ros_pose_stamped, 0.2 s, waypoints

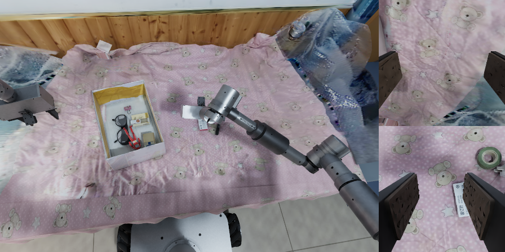R 552 -82 130, 53 3 -84, -8 -99 -8, 40. L 506 473 197, 8 4 -100, -27 96 1, 75. Camera 153 27 872, 40 -9 -91, -7 -100 6
right_pose: {position: {x: 0.5520, y: -0.0819, z: 0.1298}, orientation: {x: -0.959, y: 0.050, z: -0.277, w: 0.029}}
right_gripper: {position: 0.0399}
left_pose: {position: {x: 0.5055, y: 0.4734, z: 0.1970}, orientation: {x: -0.134, y: 0.990, z: 0.013, w: 0.040}}
left_gripper: {position: 0.0747}

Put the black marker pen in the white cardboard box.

right_pose: {position: {x: 0.5283, y: -0.1833, z: 0.0734}, orientation: {x: -0.953, y: 0.129, z: -0.273, w: -0.034}}
right_gripper: {position: 0.0401}
left_pose: {position: {x: 0.5055, y: 0.4735, z: 0.1970}, orientation: {x: -0.131, y: 0.990, z: 0.008, w: 0.045}}
left_gripper: {position: 0.0743}
